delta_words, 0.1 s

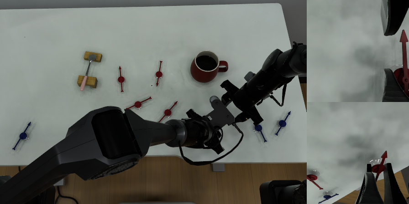R 210 769 246, -36 90 -25, 58 0 -82, 40. L 168 816 216, 40 88 27, 57 0 -82, 24. Camera 855, -1 94 35, 100 1 0

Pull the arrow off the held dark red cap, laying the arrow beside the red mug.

R left 4 down 22 near 6 tipnear 1 close 11 L close 12
